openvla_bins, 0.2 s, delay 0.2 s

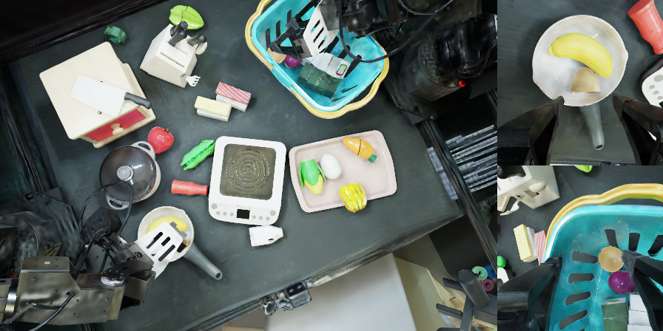R 67 -255 621, -70 -10 70, 52 -74 42, 61. L -158 159 624, 6 -7 100, 71 -70 -9, 51. Camera 714, 1 -12 -99

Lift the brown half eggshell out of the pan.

128 128 128 128 128 128 255 129 127 136 128 129 128 205
